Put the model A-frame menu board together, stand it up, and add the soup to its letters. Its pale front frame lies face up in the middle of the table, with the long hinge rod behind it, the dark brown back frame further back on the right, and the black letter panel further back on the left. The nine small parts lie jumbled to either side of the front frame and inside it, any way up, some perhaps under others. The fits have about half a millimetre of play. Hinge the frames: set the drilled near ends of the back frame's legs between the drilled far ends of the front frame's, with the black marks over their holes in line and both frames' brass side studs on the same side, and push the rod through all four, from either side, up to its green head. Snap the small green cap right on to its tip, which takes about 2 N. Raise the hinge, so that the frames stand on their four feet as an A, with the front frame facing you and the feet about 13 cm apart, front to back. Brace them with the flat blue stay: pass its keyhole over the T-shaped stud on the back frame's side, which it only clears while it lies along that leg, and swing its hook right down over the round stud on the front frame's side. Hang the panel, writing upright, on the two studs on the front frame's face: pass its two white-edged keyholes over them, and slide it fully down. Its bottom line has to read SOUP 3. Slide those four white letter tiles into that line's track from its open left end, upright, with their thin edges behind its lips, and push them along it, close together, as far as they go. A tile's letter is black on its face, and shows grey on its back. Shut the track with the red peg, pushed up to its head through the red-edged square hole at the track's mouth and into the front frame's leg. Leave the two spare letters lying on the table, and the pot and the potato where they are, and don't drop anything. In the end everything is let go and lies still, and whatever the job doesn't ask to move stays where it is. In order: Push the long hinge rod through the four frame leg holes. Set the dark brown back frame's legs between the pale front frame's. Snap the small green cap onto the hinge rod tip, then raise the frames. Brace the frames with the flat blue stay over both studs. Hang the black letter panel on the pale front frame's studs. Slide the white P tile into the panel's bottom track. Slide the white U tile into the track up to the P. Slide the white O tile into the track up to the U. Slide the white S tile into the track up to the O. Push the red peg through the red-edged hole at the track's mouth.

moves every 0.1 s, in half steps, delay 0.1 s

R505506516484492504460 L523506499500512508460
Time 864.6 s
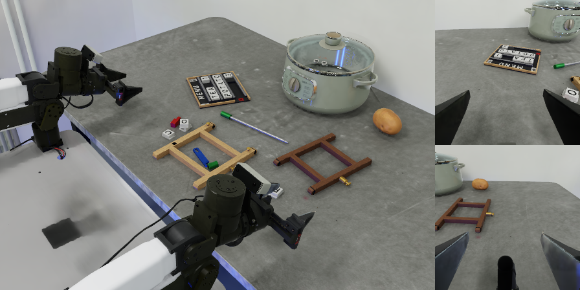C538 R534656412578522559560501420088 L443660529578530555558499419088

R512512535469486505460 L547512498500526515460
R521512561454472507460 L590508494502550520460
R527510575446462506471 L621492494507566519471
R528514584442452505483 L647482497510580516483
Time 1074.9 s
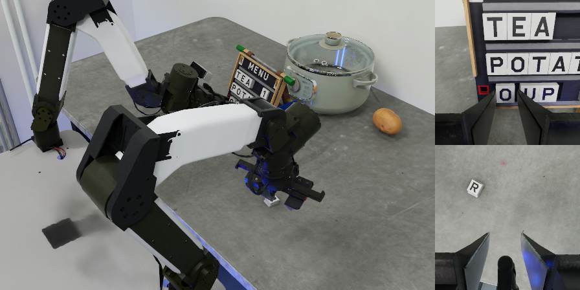C538 R529662415519594528582501442037 L508668517579537550554499416025

hold
hold
hold
hold
hold
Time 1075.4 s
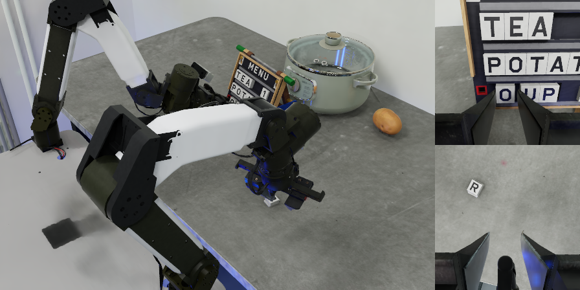C538 R529662415519594528582501442037 L509669516579537550554499416025

hold
hold
L482492490
L467486479499498502500
L460488479492498506500
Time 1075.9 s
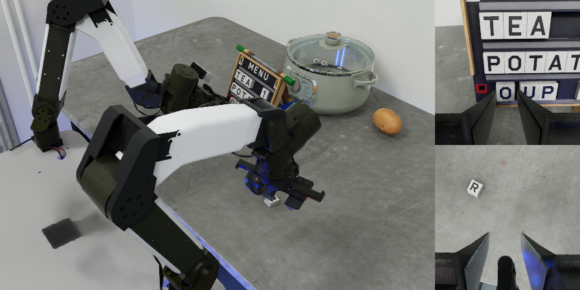C538 R529662415519594528582501442037 L507668515579537550554500416025

L462494488486496512500
L453510496468492530500
L445522494453490544500
L437530493444486554500
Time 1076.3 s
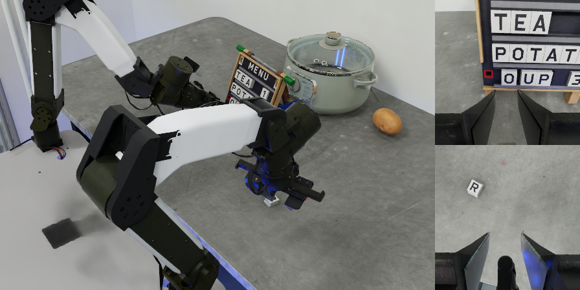C538 R529662415519594528582501442037 L500666512572551546556495418025

L429538493442484559500
L425538493441482563500
L425532491443480564500
L423530491446478565500
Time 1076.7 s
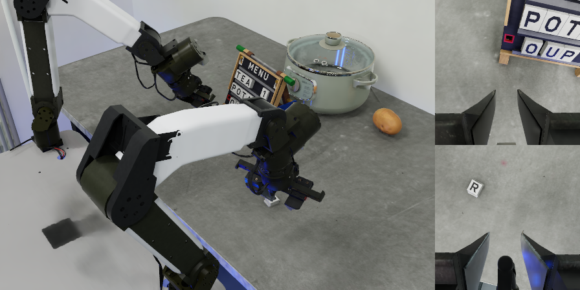C538 R529662415519594528582501442037 L490671512544585528568488428025

L422530488448476566500
L436522491460480555500
L449516490471486541500
L467506492484492524500
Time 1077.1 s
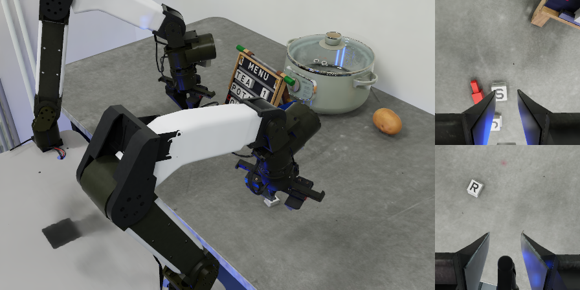C538 R529662415519594528582501442037 L480675511509599505580496440025

L478502495491494514500
L490500499496498507500
L494500500
L496500501
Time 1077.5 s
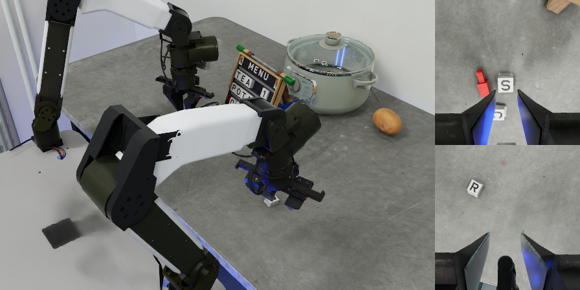C538 R529662415519594528582501442037 L477676510501600500582499443025

L496498501
L496498501
hold
hold
